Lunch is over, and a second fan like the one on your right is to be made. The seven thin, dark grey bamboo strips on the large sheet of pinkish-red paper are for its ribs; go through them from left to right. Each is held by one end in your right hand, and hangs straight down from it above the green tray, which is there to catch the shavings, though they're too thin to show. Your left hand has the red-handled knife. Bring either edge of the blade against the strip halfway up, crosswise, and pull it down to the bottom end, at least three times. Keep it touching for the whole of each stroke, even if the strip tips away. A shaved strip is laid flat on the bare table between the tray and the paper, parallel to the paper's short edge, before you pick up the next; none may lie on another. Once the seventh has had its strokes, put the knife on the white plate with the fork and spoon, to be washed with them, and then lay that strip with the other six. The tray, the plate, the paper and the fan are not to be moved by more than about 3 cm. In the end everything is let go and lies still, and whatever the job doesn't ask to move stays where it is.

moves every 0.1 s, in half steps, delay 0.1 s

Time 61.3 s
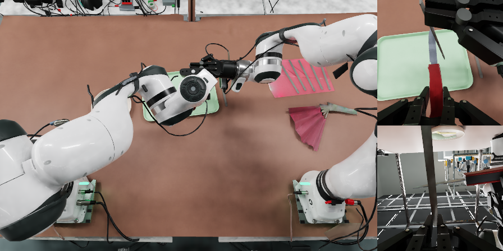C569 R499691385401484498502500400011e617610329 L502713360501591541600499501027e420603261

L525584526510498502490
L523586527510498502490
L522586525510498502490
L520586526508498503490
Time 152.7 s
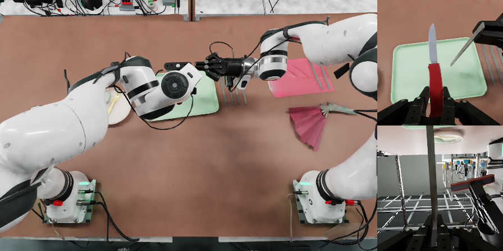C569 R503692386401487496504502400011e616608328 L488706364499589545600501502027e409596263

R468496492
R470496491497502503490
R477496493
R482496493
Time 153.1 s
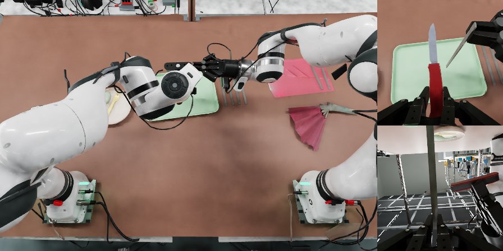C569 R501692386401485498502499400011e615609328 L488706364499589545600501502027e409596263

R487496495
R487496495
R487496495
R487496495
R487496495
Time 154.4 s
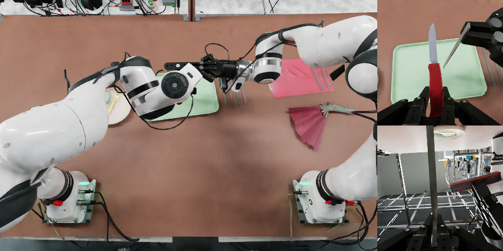C569 R498691385401484498502499400011e614609328 L488706364499589545600501502027e409596263

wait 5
L523510497
L547520493
L557532495
L556538504
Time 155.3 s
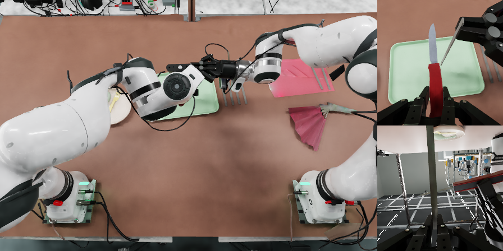C569 R498691385401484498502499400011e614609328 L491708362500590544600499501027e410596264

L539550516505496502490
L526562524509496505490
L516574526509496505490
L511582526511498504490
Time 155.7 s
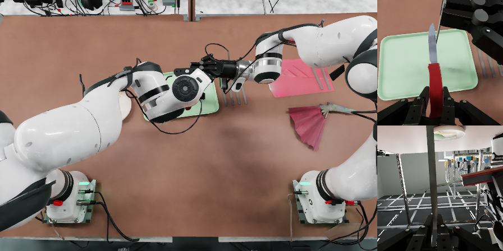C569 R499692386401484499502499400011e614609328 L496713360501591541600498501027e415599265

R498496496 L510586524511500504490
R498496496 L509586525511500504490
R498496496 L508588523511500504490
R498496496 L506588524510500502490
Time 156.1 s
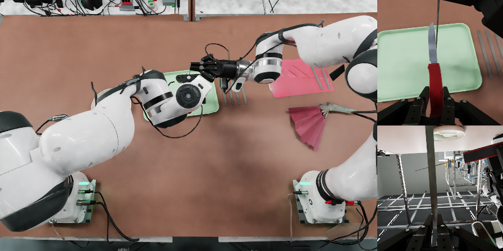C569 R499692386401485499502499400012e614609328 L497722360500591542600499502027e421603265

R499496498 L507588525508500503490
L507590525508500503490
L507590525508500503490
L507592525508500503490
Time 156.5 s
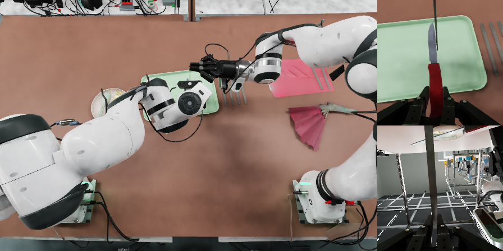C569 R498691385401484498502499400011e614609328 L498732360500591542600499502027e427608266

L502590525508500503490
L500588524508500503490
L472572525508498503490
L445556524508498503490
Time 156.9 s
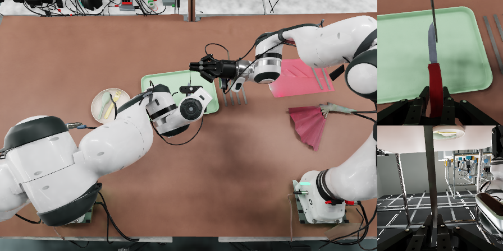C569 R498691385401484498502500400011e614609328 L499741360500590543600499501027e431613267

L440500522507498501490
L437450516
L453398512
L465364500
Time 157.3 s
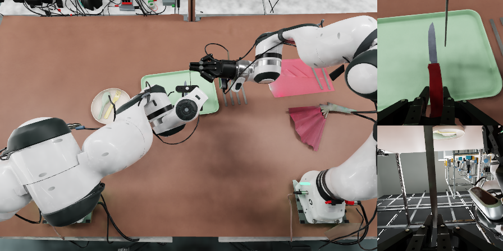C569 R498691385401484498502500400011e614609328 L495740364500589546600499502027e431612266

L477350488
L487350484
L496384486
L509416492
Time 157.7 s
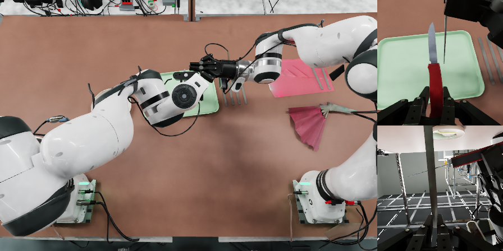C569 R498691385401484498502500400011e614609328 L495717364501589545600498501027e420603263

L517468499
L519508505504498505490
L519540509507498506490
L521560513507498506490
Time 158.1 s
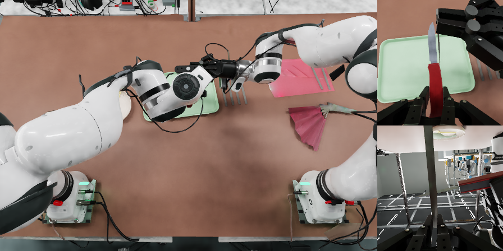C569 R498691386401484498502500400011e614609328 L498710361502590543600497501027e415599265

L517574519507496506490
L517582523509496505490
R498502496 L517586525511496504490
R498502496 L516588526511498504490
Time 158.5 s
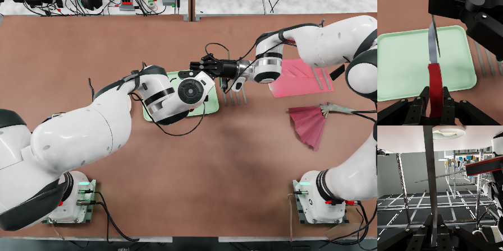C569 R499691386401484499502500400011e614609328 L500717360501591541600499501027e419602266

R498502496 L517590525510498502490
L517590525510498502490
L517590525510498502490
L516590526510498502490
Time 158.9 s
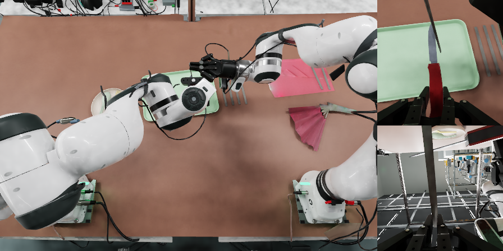C569 R498691385401484498502499400011e614609328 L502727360501591542600499501027e426607266

L515592524510496502490
L515594524510496502490
L513592525507496501490
L509592525507496501490
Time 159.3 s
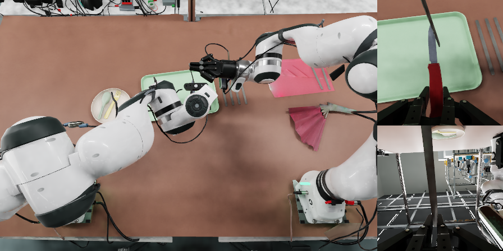C569 R498691385401484498502499400011e614609328 L504736360500591542600500500027e431612267

L480574524507496501490
L449558524507496501490
L437502521507494501490
L430454515504494500490
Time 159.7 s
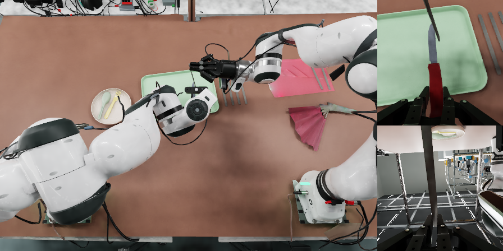C569 R498691385401484498502499400011e614609328 L503743362500590544600500500027e434616267

L439402509504496500490
L448366496
L457354486
L464352483
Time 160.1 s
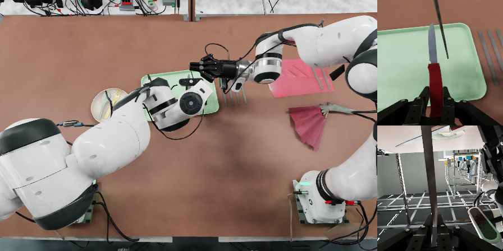C569 R498691385401484498502499400011e614609328 L499728365501588547600499501027e428609265

L480388485
L493422488
L506476493
L516512502504498505490
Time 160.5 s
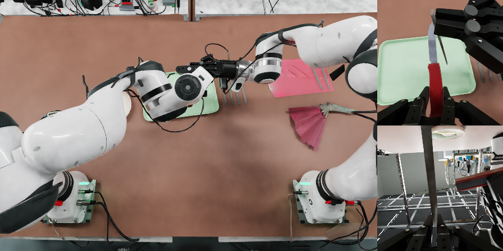C569 R498691385401484498502499400011e614609328 L498710363502590543600498501027e417600265

L522542506507498506490
L526560510507496506490
L525574517509496505490
L527580523511496504490
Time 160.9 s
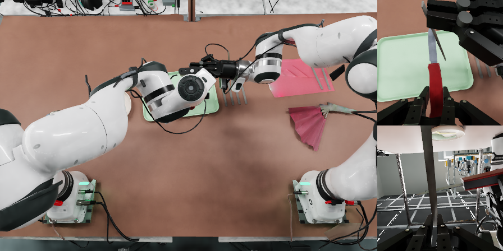C569 R499692385401484498502499400011e614609328 L501712361501591541600498500027e417600266

L527586523511496504490
L528588525510496502490
L528590525510496502490
L526590526510496502490
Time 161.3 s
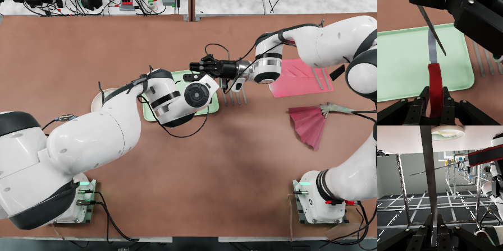C569 R499692385401484498502499400011e614609328 L504721360501591542600499500027e424605266

L524590525510496502490
L524592525509496500490
L526594524509496500490
L524594525509496500490
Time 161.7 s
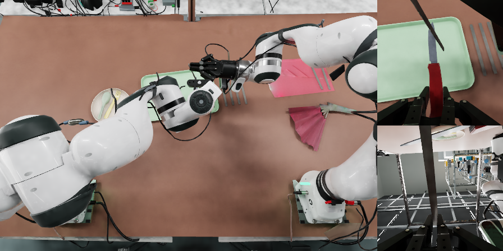C569 R499692385401484498502499400011e614609328 L507730360501591542600500500027e430611267

L521594524507494501490
L517592523507494501490
L486576523507494501490
L455560522507494501490
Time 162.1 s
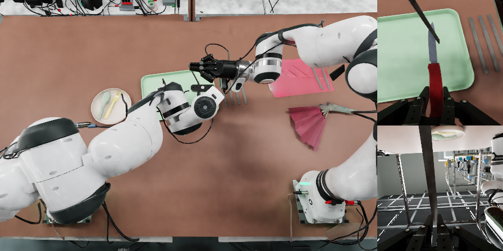C569 R499692385401484498502499400011e614609328 L510739361500590543600500499027e435616268

L431510521506494499490
L412464519504494500490
L405420513504494500490
L402392501
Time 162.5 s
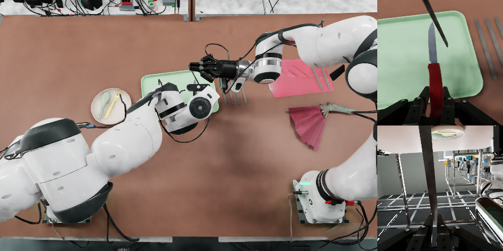C569 R498691385401484498502499400011e614609328 L505739365500589545600500501027e434616267

L407380488
L409382481
L417382479
L424384481
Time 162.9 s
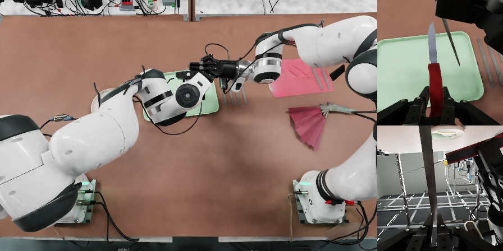C569 R498691385401484498502499400011e614609328 L496719366500588547600499501027e422604265

L444424483
L463466481
L478498485
L486510493
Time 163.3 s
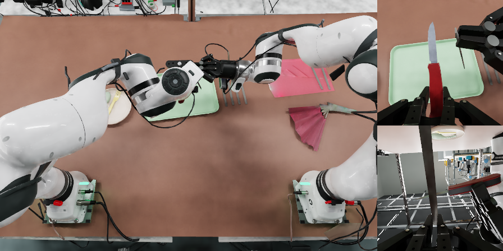C569 R498691385401484498502499400011e614609328 L489706365501590544600499500027e409595265

L488508498505496502490
L491504500505496502490
L494502502504496500490
L495500504
